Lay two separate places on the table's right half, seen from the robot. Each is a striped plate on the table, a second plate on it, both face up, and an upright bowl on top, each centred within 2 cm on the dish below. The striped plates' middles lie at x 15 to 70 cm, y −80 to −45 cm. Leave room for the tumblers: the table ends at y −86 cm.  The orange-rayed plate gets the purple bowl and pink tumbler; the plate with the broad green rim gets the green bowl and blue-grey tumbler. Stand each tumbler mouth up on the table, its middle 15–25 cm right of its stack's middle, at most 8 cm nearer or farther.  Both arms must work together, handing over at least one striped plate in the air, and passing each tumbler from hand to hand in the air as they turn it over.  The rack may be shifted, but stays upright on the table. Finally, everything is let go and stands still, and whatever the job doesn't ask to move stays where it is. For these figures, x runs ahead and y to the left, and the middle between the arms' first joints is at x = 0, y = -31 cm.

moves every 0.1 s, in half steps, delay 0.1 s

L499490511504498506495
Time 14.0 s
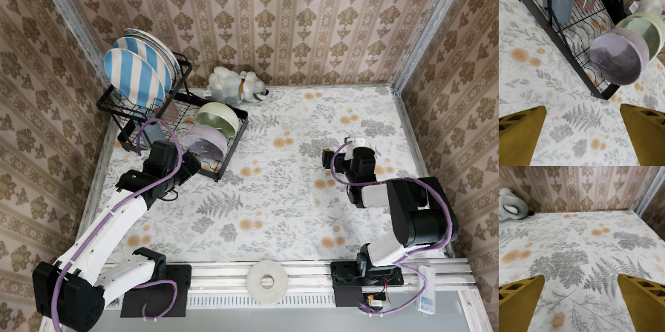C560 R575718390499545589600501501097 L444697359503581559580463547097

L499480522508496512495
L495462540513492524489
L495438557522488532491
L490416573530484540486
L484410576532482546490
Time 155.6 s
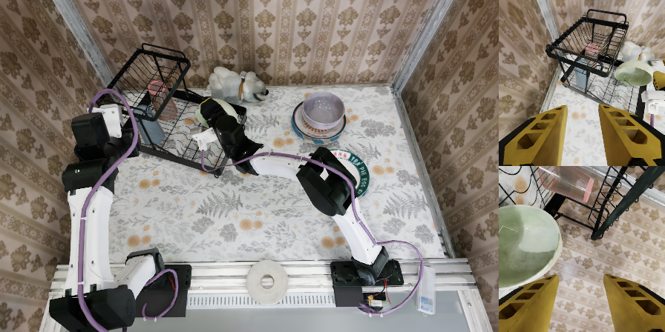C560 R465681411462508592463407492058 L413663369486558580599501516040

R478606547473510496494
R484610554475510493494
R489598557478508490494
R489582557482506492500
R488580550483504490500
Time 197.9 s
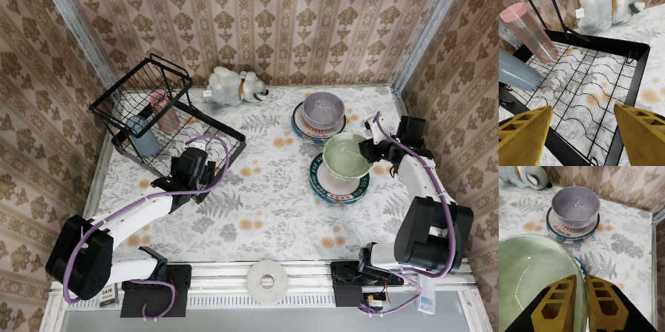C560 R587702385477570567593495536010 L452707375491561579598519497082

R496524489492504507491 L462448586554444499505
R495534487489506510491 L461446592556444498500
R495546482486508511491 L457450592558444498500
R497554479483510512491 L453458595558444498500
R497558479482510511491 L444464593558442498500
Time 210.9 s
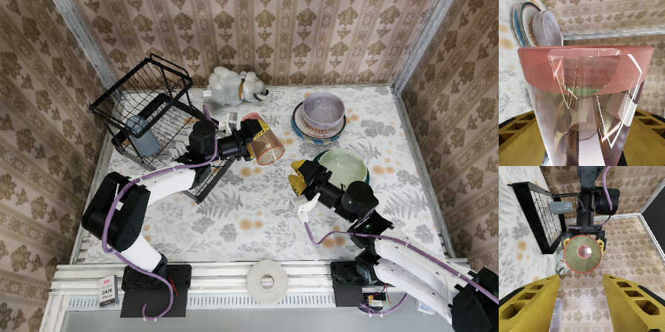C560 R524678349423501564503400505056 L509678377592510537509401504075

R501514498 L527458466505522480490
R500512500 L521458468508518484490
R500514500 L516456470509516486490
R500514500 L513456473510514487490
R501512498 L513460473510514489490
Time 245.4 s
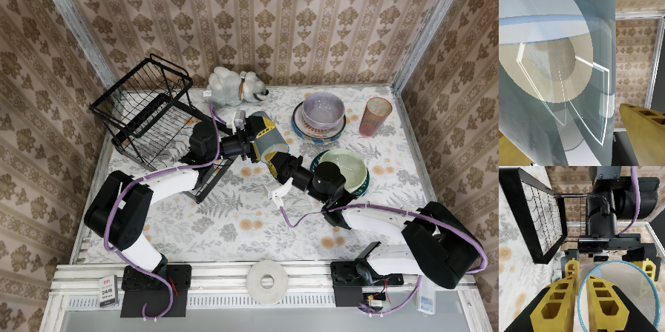C560 R507681361420504560496400501011 L513671372597499526499400500096

R504496502498502504490 L496504500
R504494502497502505490 L496502500
R504494502497500505490 L478502496
R504494502497500505490 L458504491
R504494502497500505490 L431504483
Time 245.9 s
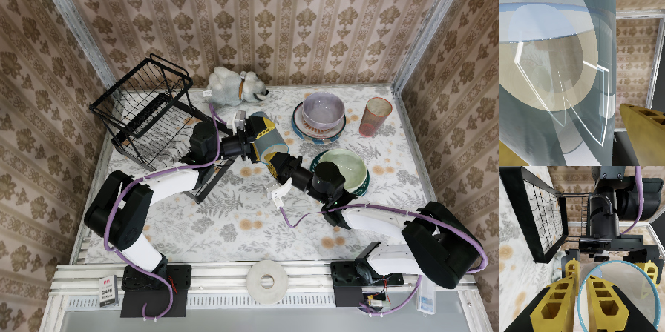C560 R507682361421505560494400501011 L513672371597500526500400500096

R504492502497500505490 L409500473
R504486502498502508490 L419496480
R514484504497506512490 L421488474
R522480506495510515490 L421488470
R526476506493510519490 L420494467496504498500
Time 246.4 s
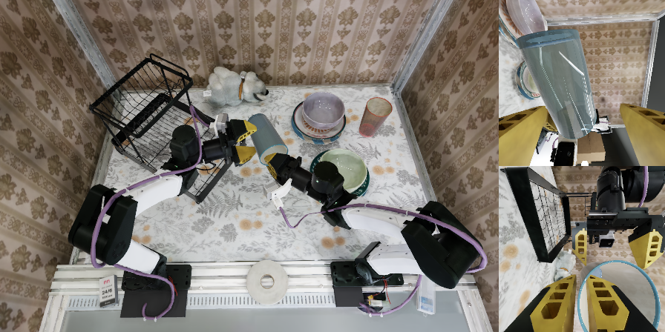C560 R507684361421508561492400503011 L499669368596499527499400498097

R542466509490518526490 L419496465493504501500
R558460509487524532490 L421502461488506501500
R555456506490522531490 L439506465484504501500
R567452512488528536490 L451512468481504502500
R577454514482534538490 L460520472477506502500
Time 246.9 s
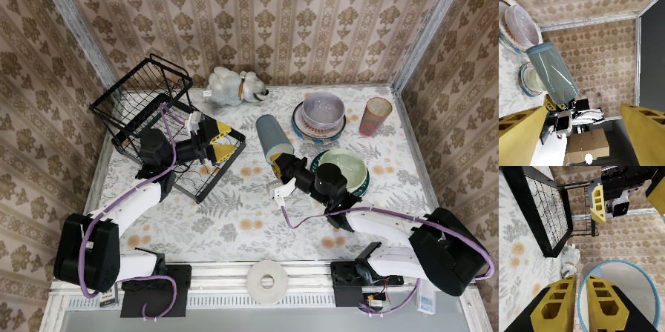C560 R512684362426510567498401512011 L485661363596494526497401489097

R590458515478538543490 L468530483474504503500
R594456517475540544490 L478534490475502502500
R595462518474542545490 L490538493475500502500
R594470517473542545490 L491538496475498502500
R592472516473542545490 L490534498477498502500
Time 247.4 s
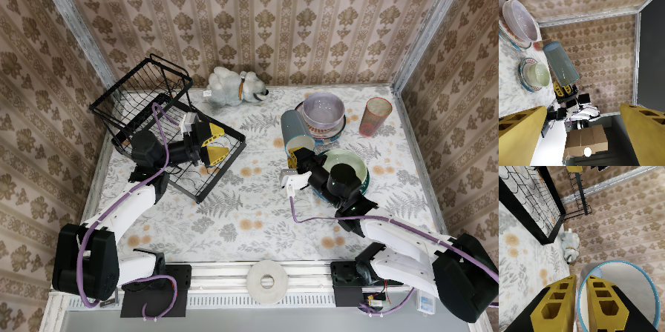C560 R525679365441510580518405525011 L482660361597495524497401490097

R594470517473542543490 L489532499477498502500
R591464518475542544490 L491532500477498502500
R591452518479542545490 L491532500479496501500
R586442518482542549490 L490530502479496501500
R587442516483542547490 L490530502479496501500
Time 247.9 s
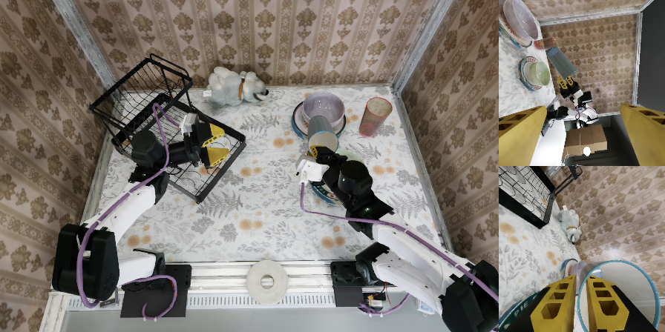C560 R542680368463522590542417537011 L482661360597495523497400491097

R585446516483542547490 L490530502479496501500
R586450514483542547490 L490530502479496501500
R585456511483542545490 L490530502479496501500
R583460510483542545490 L491526500482496500500
R582466509486542544490 L494518499487498500500
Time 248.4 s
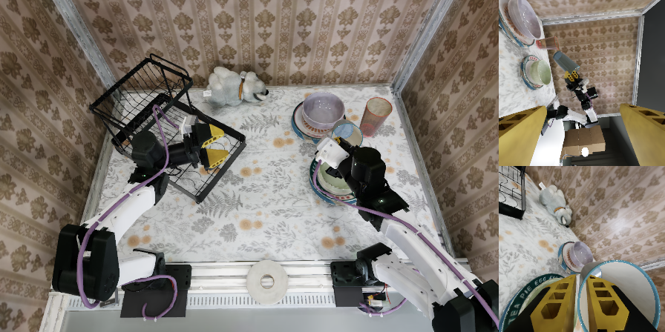C560 R556678371481533593563431537011 L481663360597497524498400495097

R581472511486542544490 L497508501493498501500
R578484512484542543490 L497504501
R575492515482540543490
R570500515484538543490
R568502514485538542490
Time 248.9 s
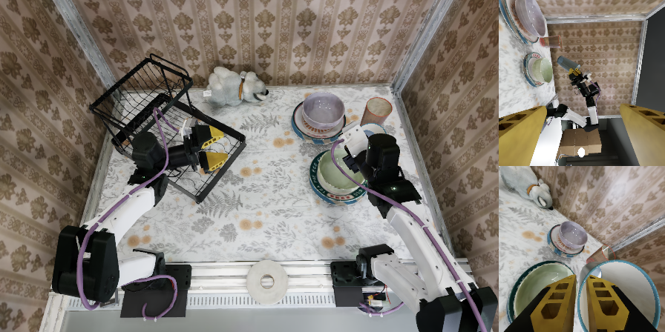C560 R574680374502549587584451525011 L481664360597498524498400500097

R566504515487536542490
R563502516488536541490
R565502517488536541490
R562502518488536541490
R564504519489536539490
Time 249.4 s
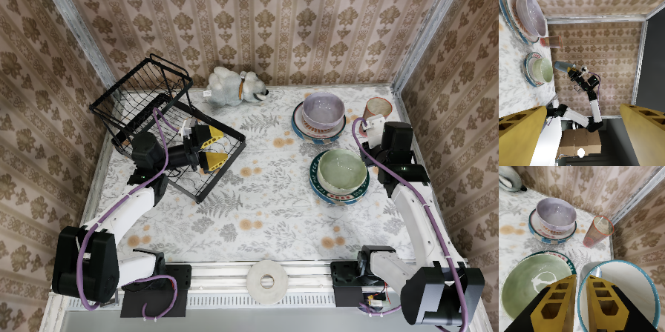C560 R589686376513565574595470509011 L481664360597498525498400500097

R562506518489538539491
R560508517489536537491
R554504516491534533491
R542500513495528529491
R534496512499524526491
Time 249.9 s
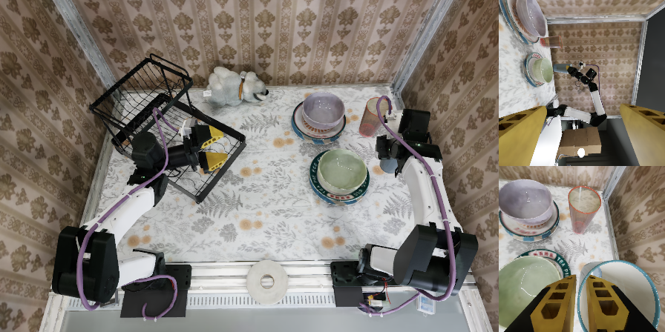C560 R601692378516578560599486492011 L480664360597498525498400500097

R528494511501522522491
R525492512501520521491
R524490511503518517491
R522490510506516516491
R522490510506516516491
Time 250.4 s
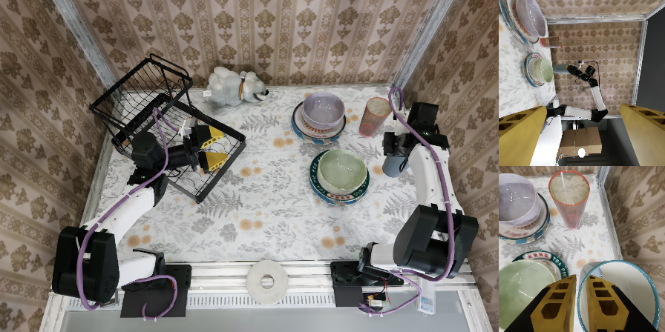C560 R606694378516583553598492484011 L480664360597498525498400500097

R521490512506516516491
R521488512504516515491
R515486511508514512491
R511486510508510511491
R507486508509508509491
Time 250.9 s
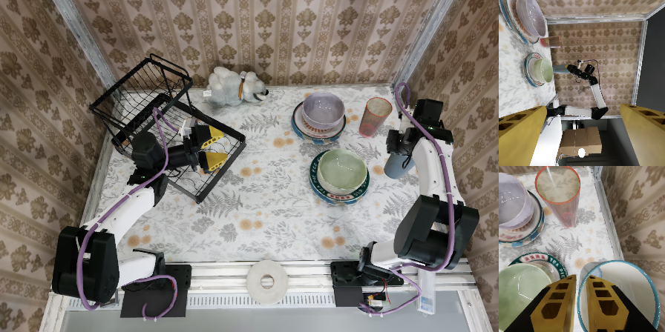C560 R608695379515585550598495479011 L480664360597498525498400500097

R507484508509508509491
R507482508512508508491
R508482511512508508491
R508482511512508508491
R508482511512508508491
R508482511512508508491
R508482511512508508491
R508482511512508508491
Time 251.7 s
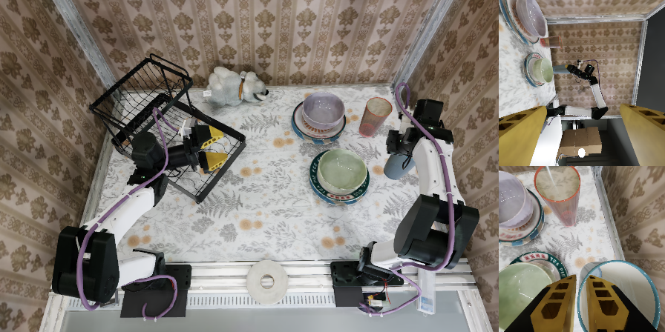C560 R608696378514586549598496479010 L480664360597498525498400500097

R507482510511508505491
R502484510510504502491
R502486510508502502491
R502486510509500500491
R502486510507500499491
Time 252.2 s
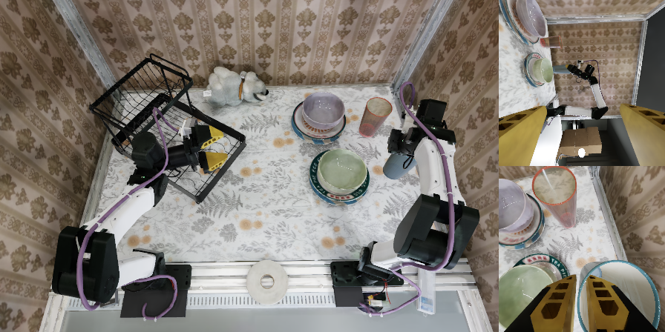C560 R609695379513585550597499476010 L480664360597498525498400500097

R503486508507500499491
R503486508508500497491
R503488508507500499491
R503488508507500499491
R503488508508502497491
R503488508508502497491
R503488508506500496491
R503488508506500496491
R504488506506500496491
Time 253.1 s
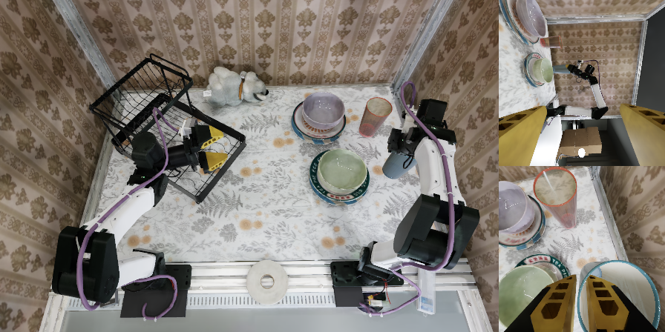C560 R609695379513585551597500476010 L480664360597498525498400500097

R503488508506500496491
R503488508506500496491
R503488508506500496491
R504500506505494494491
R504512506503488488491
R502530505501484487491
R500548500498482486491
R498558495496484489491
R497556496497488492491
R498550499499492493491
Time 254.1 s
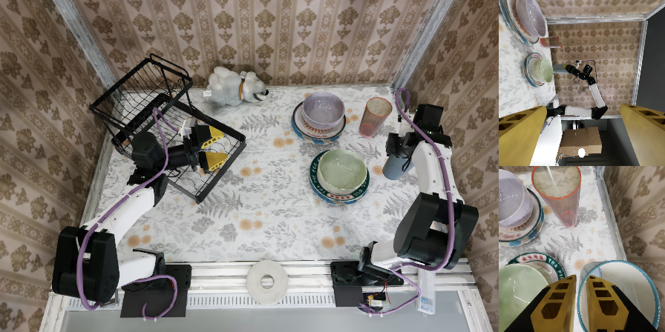C560 R609700379513585552598496482010 L480664360597498525498400500097

R499548502500494496491
R499540502500496496491
R498530499
R497524496497496496535
R498522495496496498535
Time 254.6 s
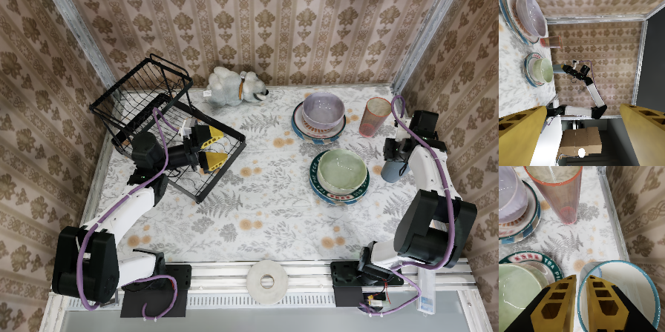C560 R609704379513584552598495483015 L480664360597498525498400500097

R497524492495496497525
R495526491494496499500
R494508484494496499500
R492492479495496497500
R490468473495496497500
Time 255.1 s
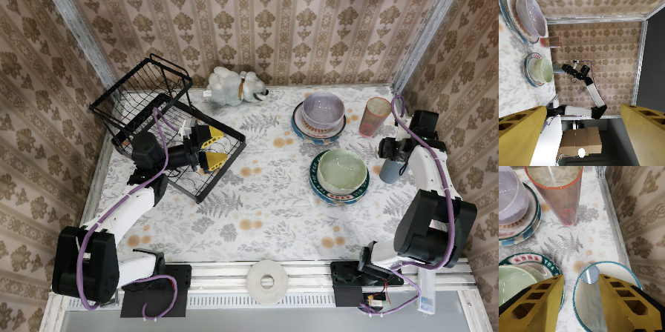C560 R609704380513584553598495483044 L480664360597498525498400500097

R491446467497496496500
R487416457
R485404442
R482408434492496498500
R480420429488498501500
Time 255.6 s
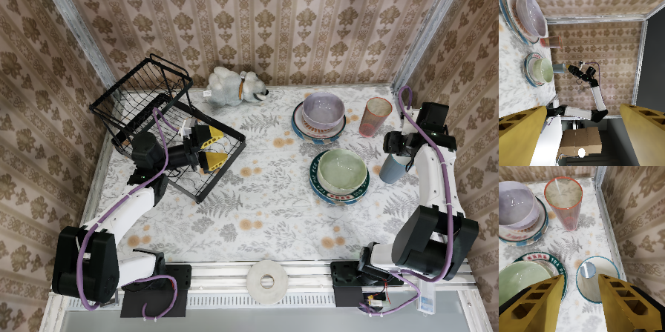C560 R608689377515581556598494483044 L480664360597498525498400500097

R480448433483498503500
R481470436483498503500
R486492449483496503500
R488504459486496502500
R492506470490496502500
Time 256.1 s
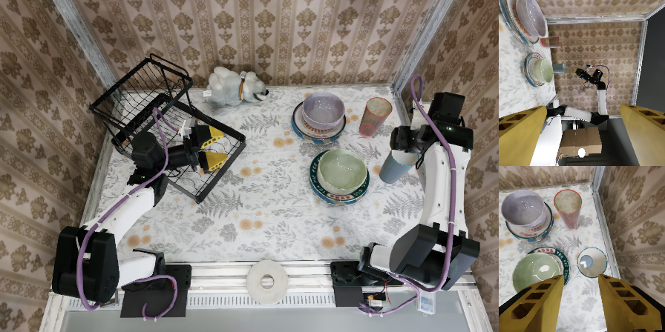C560 R607678370514583553598494483044 L480664360597498525498400500097

R491506476493496501500
R493502481
R492502483
R492502483
R492500483
R492500483
R492502483
R492500483
R494500484
R494500484
R492500483
R492500483
R492500483
R492500485
R493500486
